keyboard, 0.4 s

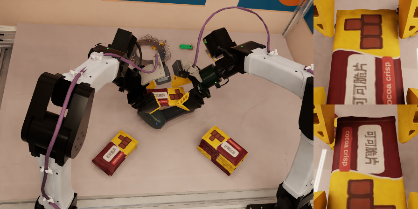R 167 736 588, -73 67 -15, -17 3 98, 66. L 100 737 576, 73 67 11, 18 -3 -98, 66. Camera 887, 12 80 59, 99 -14 0

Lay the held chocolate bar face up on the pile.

R> x41 L> x34
